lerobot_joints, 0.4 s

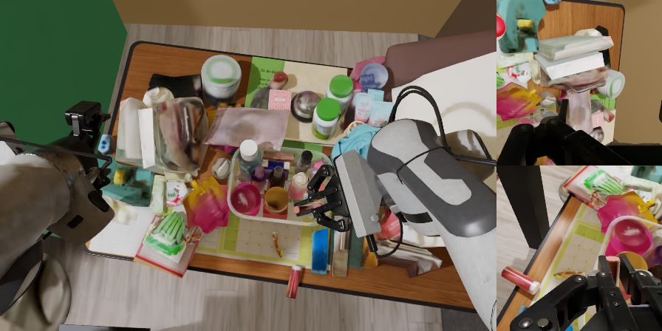R joints 1 -13 5 -157 58 119 35, 324 -111 178, -16 72 -67, 96 27 7, 16. L joints -27 -60 13 -165 27 137 62, 380 231 371, 57 -5 -82, 82 -6 57, 87. Camera 148 -10 1034, 29 1 -96, 4 -100 0
{"right_j1.pos": 0.8, "right_j2.pos": -13.2, "right_j3.pos": 5.1, "right_j4.pos": -157.3, "right_j5.pos": 57.8, "right_j6.pos": 118.9, "right_j7.pos": 35.4, "right_grip.pos": 18, "left_j1.pos": -26.8, "left_j2.pos": -60.3, "left_j3.pos": 13.2, "left_j4.pos": -165.2, "left_j5.pos": 26.7, "left_j6.pos": 136.9, "left_j7.pos": 61.7, "left_grip.pos": 100}

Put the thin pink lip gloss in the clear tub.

{"right_j1.pos": -0.1, "right_j2.pos": -9.4, "right_j3.pos": 4.1, "right_j4.pos": -156.0, "right_j5.pos": 59.4, "right_j6.pos": 118.9, "right_j7.pos": 35.6, "right_grip.pos": 0, "left_j1.pos": -26.8, "left_j2.pos": -60.3, "left_j3.pos": 13.2, "left_j4.pos": -165.2, "left_j5.pos": 26.7, "left_j6.pos": 136.9, "left_j7.pos": 61.7, "left_grip.pos": 100}
